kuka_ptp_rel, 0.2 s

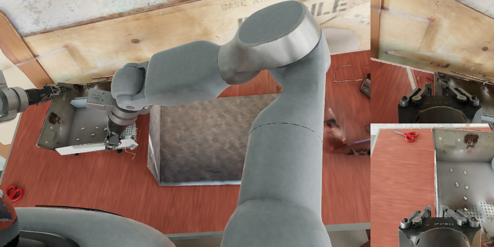R joints 22 84 -86 86 72 -30 -18, 384 211 86, -7 54 -84, 99 11 0, 20. L joints 56 -23 -6 -86 -101 32 -10, 594 414 85, 69 -23 -69, 12 -90 42, 20. Camera -5 -206 857, 50 21 -84, 11 -98 -18

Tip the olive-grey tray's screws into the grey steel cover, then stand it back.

R: PTP_REL {A1 0.10, A2 0.05, A3 0.03, A4 -0.08, A5 0.09, A6 -0.11, A7 -0.16}
R: GRIP(0.0)
L: PTP_REL {A1 0.21, A2 0.16, A3 -0.17, A4 -0.39, A5 -0.42, A6 -0.20, A7 -0.63}
L: GRIP(0.0)
